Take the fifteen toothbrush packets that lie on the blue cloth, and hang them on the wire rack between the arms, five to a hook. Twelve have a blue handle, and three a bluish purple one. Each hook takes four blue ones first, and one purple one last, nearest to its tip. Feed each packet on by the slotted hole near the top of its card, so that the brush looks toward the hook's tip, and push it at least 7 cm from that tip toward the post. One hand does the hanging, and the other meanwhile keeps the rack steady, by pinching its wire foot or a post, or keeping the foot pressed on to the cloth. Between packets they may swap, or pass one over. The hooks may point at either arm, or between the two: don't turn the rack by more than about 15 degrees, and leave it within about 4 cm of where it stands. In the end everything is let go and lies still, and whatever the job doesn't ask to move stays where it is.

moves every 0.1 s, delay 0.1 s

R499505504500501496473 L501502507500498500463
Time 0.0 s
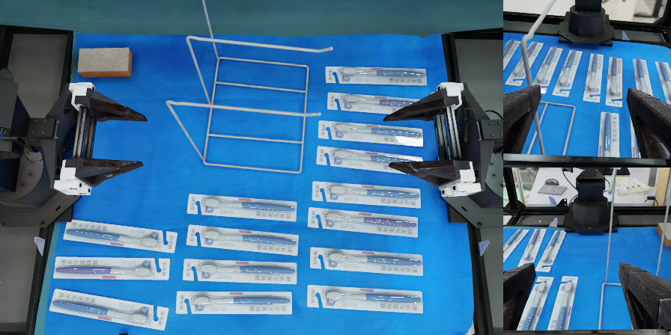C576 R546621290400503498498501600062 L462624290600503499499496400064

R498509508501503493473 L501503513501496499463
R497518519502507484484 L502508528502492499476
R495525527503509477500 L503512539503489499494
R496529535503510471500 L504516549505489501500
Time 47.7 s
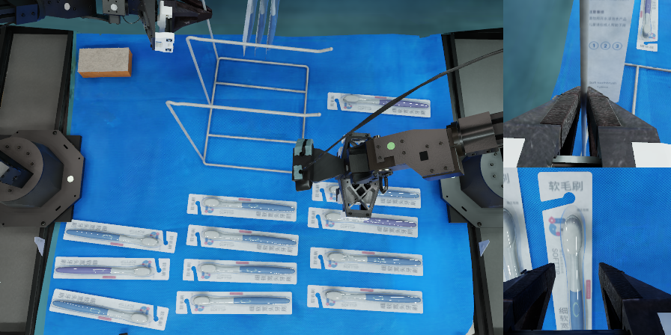C576 R547683286502600500508500600032 L482648360597525507506501400002

R510518497
R506520497
R503516498
R502511498
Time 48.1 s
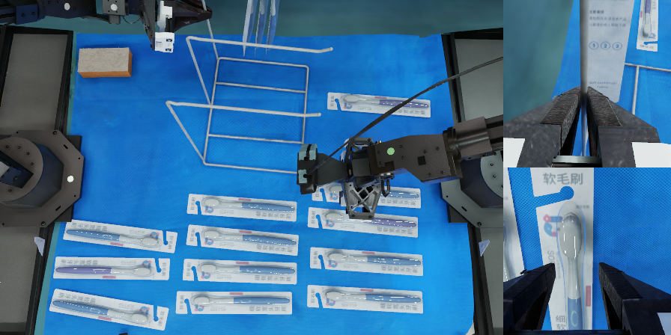C576 R549689286502600500507500600032 L482648360597525507506501400002

R500507498500501500493
R500505498500501500493
R500504498500501500495
R500505498
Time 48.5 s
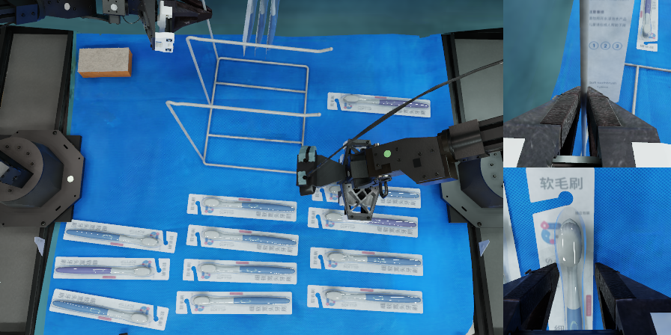C576 R549690285502600500507500600026 L482648360597525507506501400002

R501504498
R501503498
R501502498
R502502498
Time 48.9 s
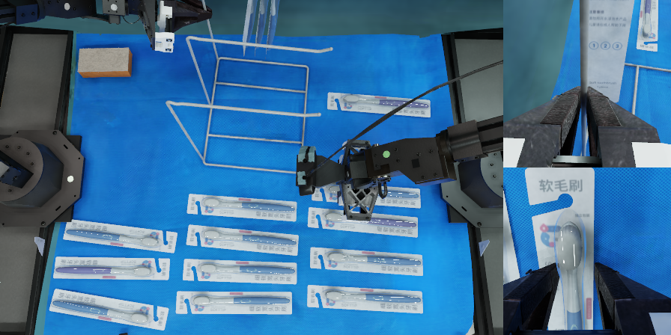C576 R549691285502600500507500600026 L482648360597525507506501400002

R502502498500500499482
R502501498500500499482
R502501499500501499489
R502501500500501499490
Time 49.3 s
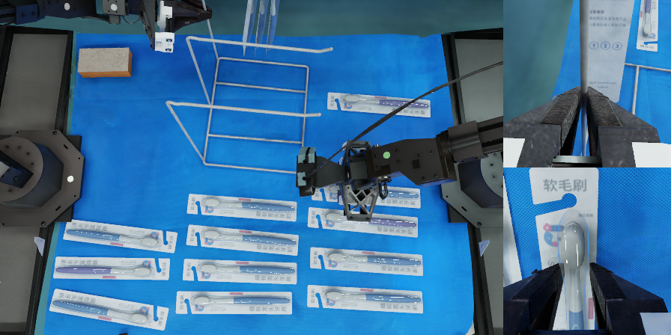C576 R549691285501600500507500600019 L482648360597525507506501400002

R501501500500501499490
R501501500500500499490
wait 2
R500493500
R500484500
R496464508503501506490
R488444516505502514490
R483435532510503525490
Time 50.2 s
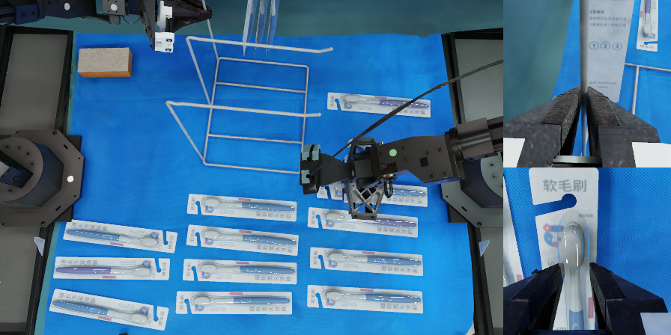C576 R550683287499600503508497600019 L482648360597525507506501400002

R481435546513504532490
R483442553515504536490
R485447555516505537490
R486451554515504537490
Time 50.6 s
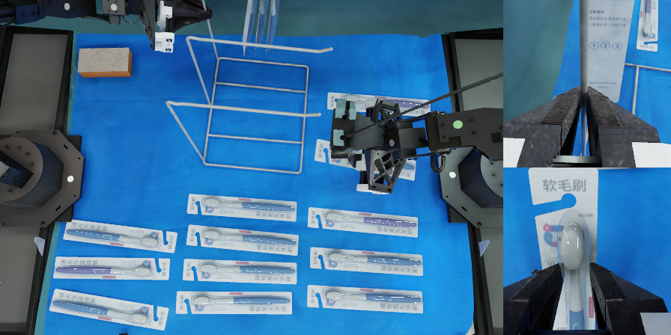C576 R544664303461590519517486598019 L482648360597525507506501400002

R485454554515504537490
R486459554513502537490
R488463551512500536490
R494468548509498533490
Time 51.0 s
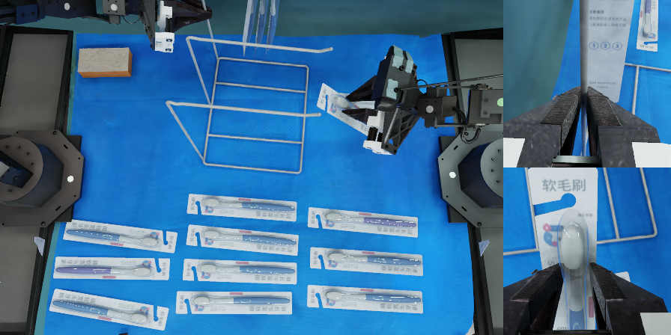C576 R539651321428561533528482594018 L482648360597525507506501400002

R498474544506496529490
R502478540503493525490
R504480539501491522490
R506476539499489522490
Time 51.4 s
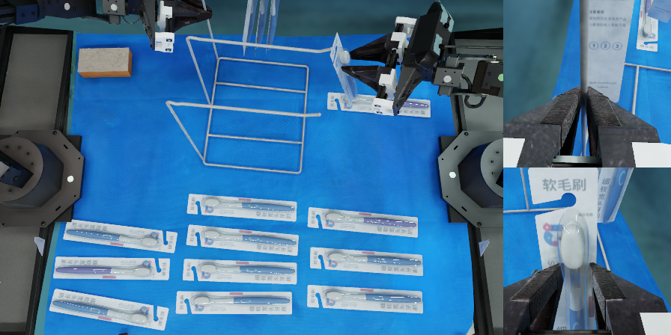C576 R539643337411533531528489595018 L482648360597525507506501400002

R507471541497487523490
R506464544497486524490
R506461545497485523490
R491468532499490516490
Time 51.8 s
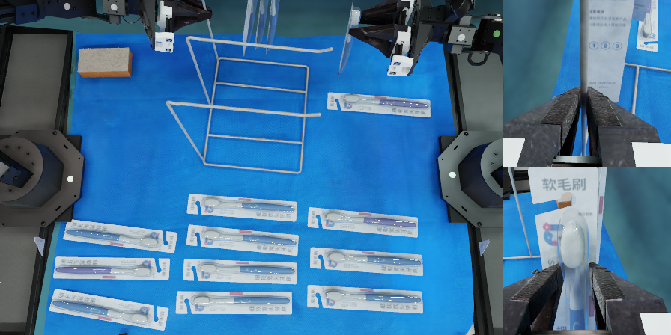C576 R541635351401509514514502599018 L482648360597525507506501400002

R477476519501495509490
R474484507502497504490
R479486503502499503490
R489488504502500503490
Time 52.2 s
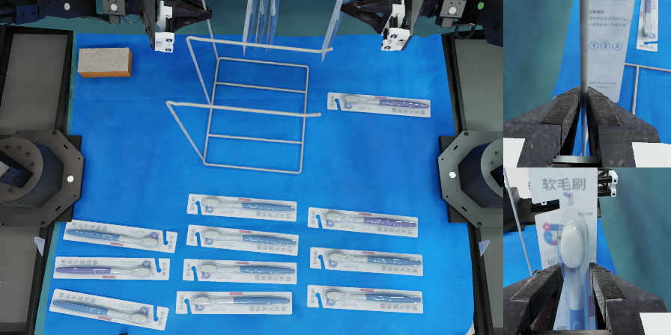C576 R534632354400504509509504600018 L482648360597525507506501400002

R495490505502501503490
R498490505502501502490
R498490504502501502490
R498490503503500502490
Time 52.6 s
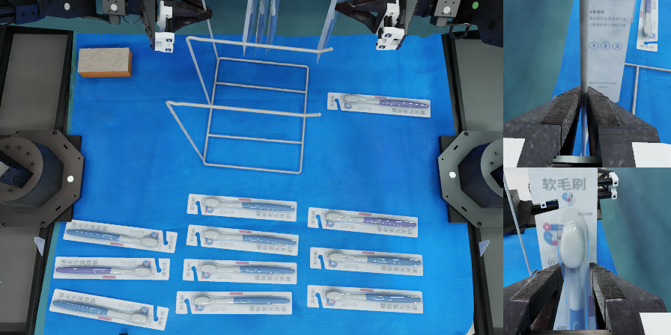C576 R534632354400503509509505599018 L482648360597525507506501400002

R498489504503500502490
R499491503
R500494502
R500497501
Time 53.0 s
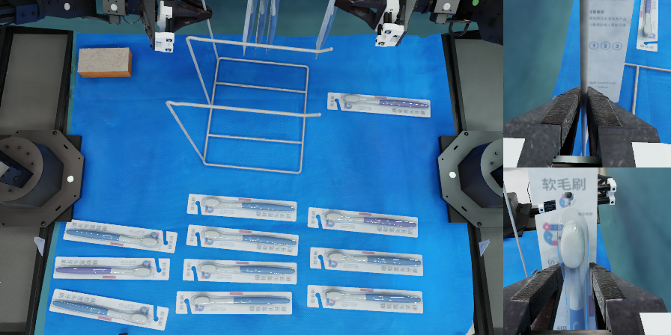C576 R533630355400502509509503600018 L482648360597525507506501400002

R501497500
R501498500
R501498500
hold
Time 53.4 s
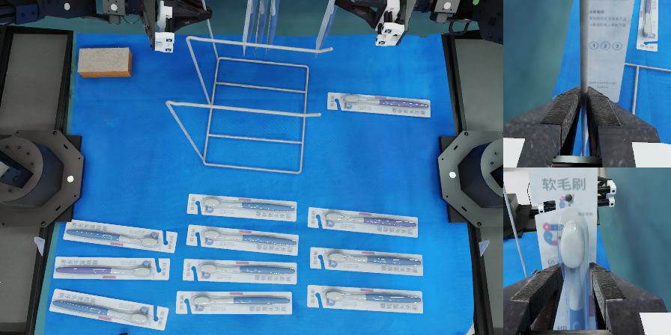C576 R533629355400502509509503600018 L482648360597525507506501400002

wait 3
R497501500
R494502500
R492503500
R490506500
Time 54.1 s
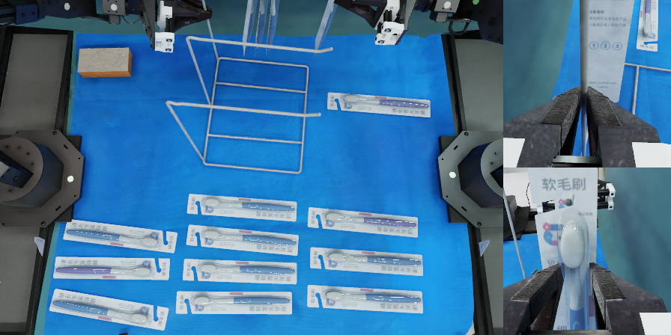C576 R532629355400501510510502600018 L482648360597525507506501400002

R490507500
R491507500
R494506501
R496505500
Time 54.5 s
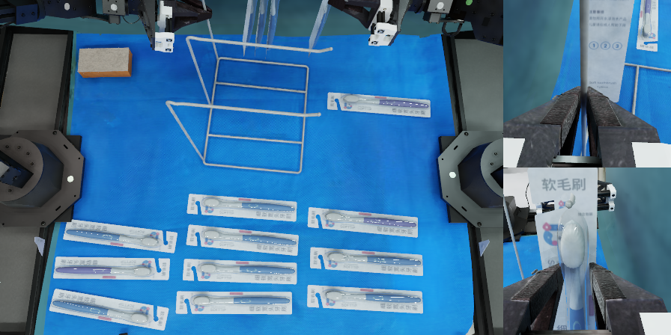C576 R530629356400501510510502599018 L482648360597525507506501400002

R497505499
R497504499
R497504499
R497504499
R498504500
R499503500
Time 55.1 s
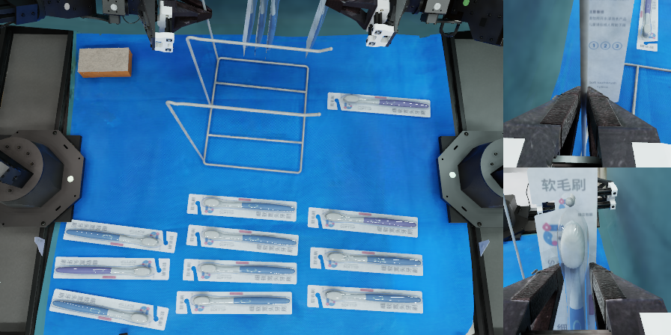C576 R529630355400502509509502600018 L482648360597525507506501400002

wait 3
R499501500
R499502500
R497503500
R496503500
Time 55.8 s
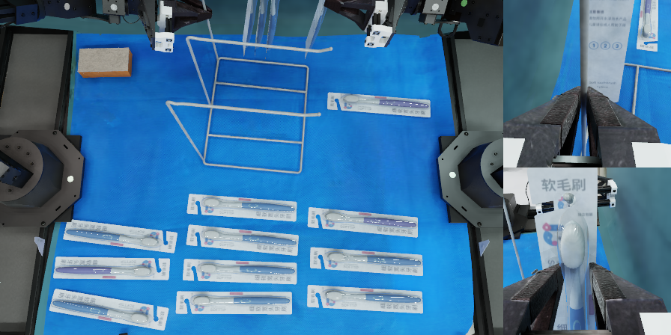C576 R529631356400502509510502600018 L482648360597525507506501400002

R492504500
R489507500
R488505500
R487502500
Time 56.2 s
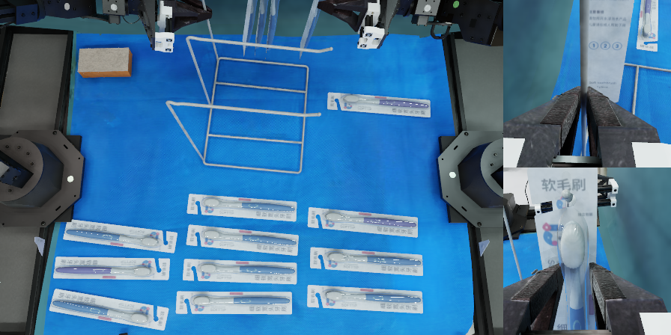C576 R525633356400502509509502600018 L482648360597525507506501400002

R483500502
R479499502
R475501502
R473500502
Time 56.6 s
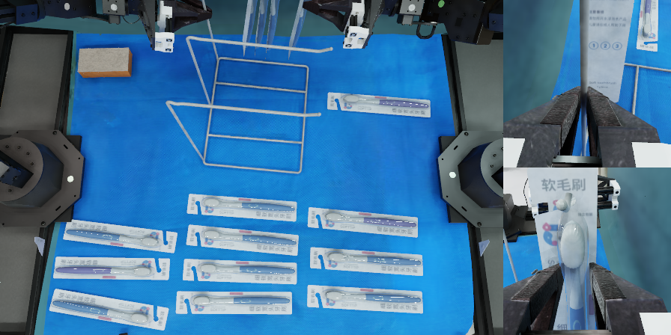C576 R518633356400502509509502600018 L482648360597525507506501400002

R474500503
R476500502
R481499502
R486500501
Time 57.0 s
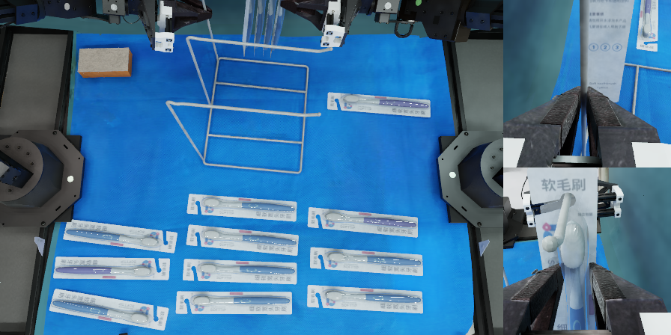C576 R510633357400502509509502600018 L482648360597525507506501400002

R492500501
R497499500
hold
hold
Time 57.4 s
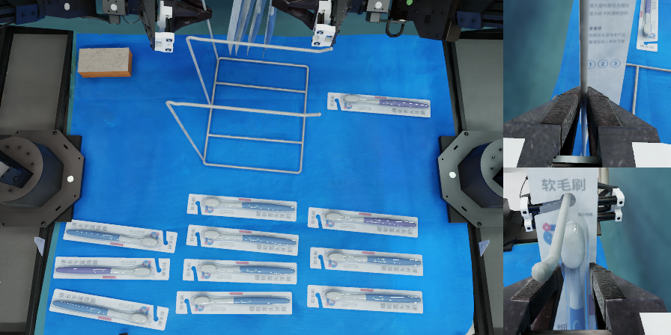C576 R508633357400502509509502600018 L482648360597525507506501400002

hold
hold
hold
R501499500500500500516
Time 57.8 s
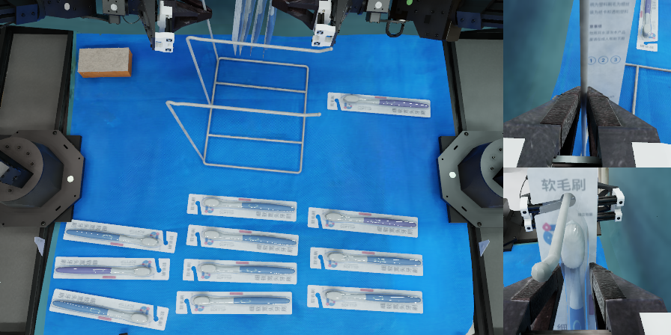C576 R508633357400502509509502600018 L482648360597525507506501400002

R501499499500500500516
R509501499500500500511
R517501499
R538506497501502499500
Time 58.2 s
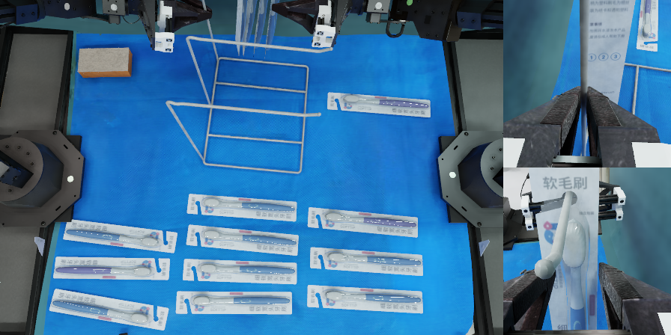C576 R509634356400502508508502600032 L482648360597525507506501400002

R557511497501505497500
R551524492504512486500
R538536487506518477500
R523543480505519470500
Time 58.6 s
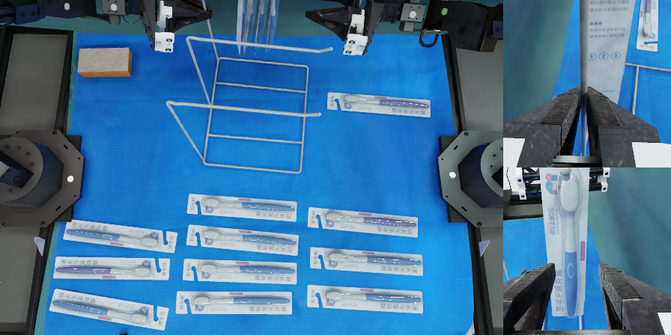C576 R525640356404515522521494597032 L482648360597525507506501400002

R516544477503518468500
R518543478500516466500
R522541479497514465500
R527536482494511464500
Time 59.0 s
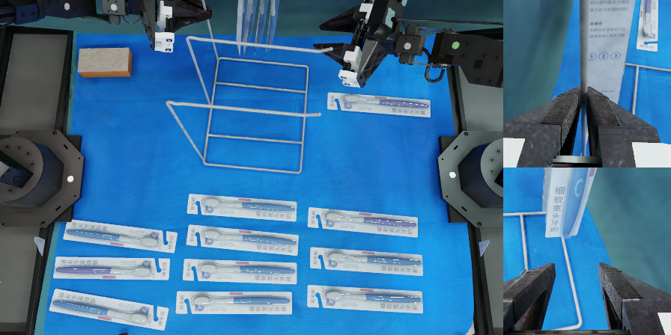C576 R531654348423550540534479592032 L482648360597525507506501400002

R528531483492508463500
R528525483486503464500
R529521483482501465500
R530519485480499467500
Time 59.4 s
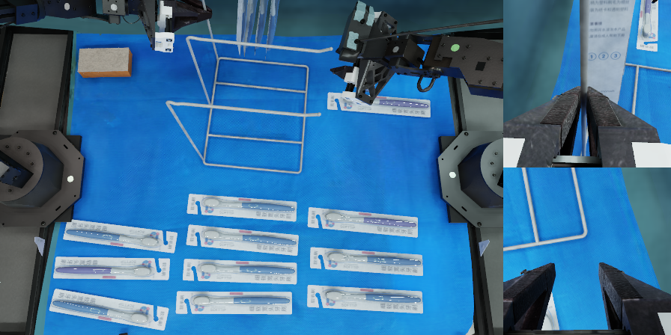C576 R542663342456582535526474593032 L482648360597525507506501400002

R531519486479497467500
R531519489477495469500
R532520491476494470500
R524530494482496479500
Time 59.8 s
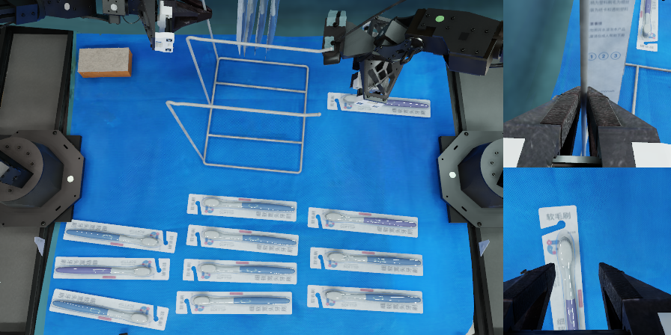C576 R552669337491599509511492599032 L482648360597525507506501400002

R515539496489498487500
R507534498495499495500
R506527499497500497500
R506517499
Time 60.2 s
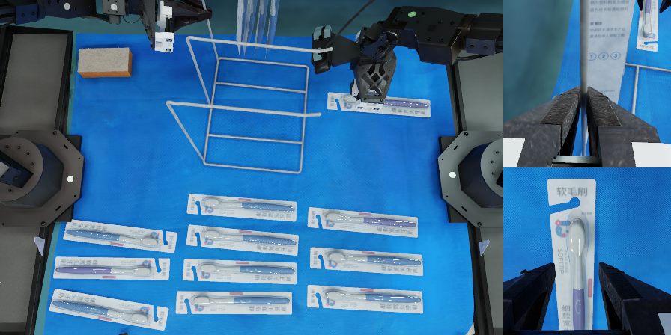C576 R554679336500600500508500600032 L482648360597525507506501400002

R507511499
R507506499
R507506499
R505504500
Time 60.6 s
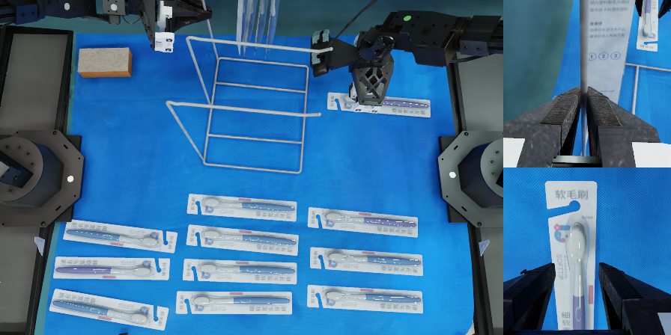C576 R555681336501600499509501600032 L482648360597525507506501400002

R503503500
R502501500
hold
hold
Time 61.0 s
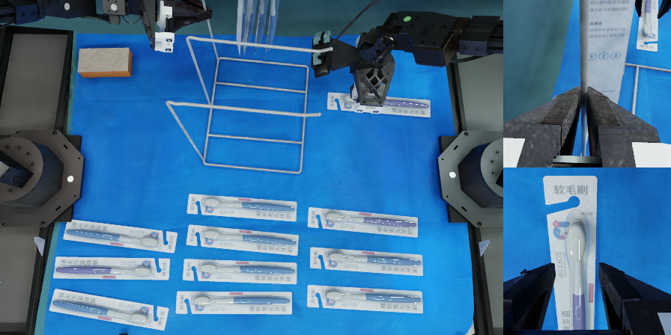C576 R556682336502600499509501600032 L482648360597525507506501400002

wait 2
R506507499501501499500
R512513498501501497500
R511517498
R507518500
R503514501
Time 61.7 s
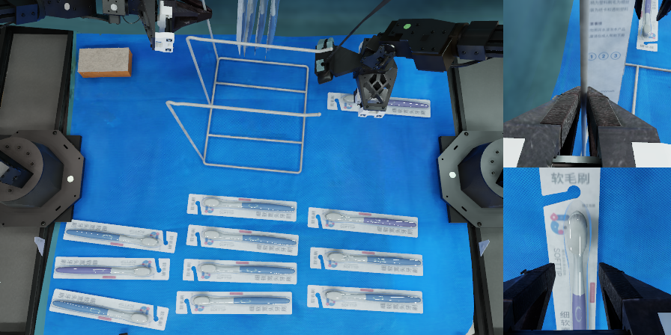C576 R560687335504600499509500600032 L482648360597525507506501400002

R501510501
R500507500500501500493
R500505500500501500493
R500505500500501500495
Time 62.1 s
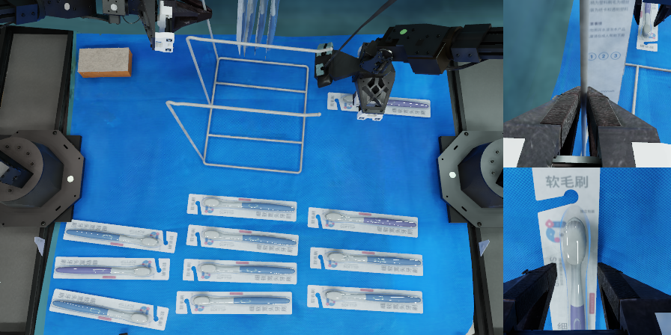C576 R560690335504600499509500600026 L482648360597525507506501400002

R500505500
R500504500
R500503500
R501502499
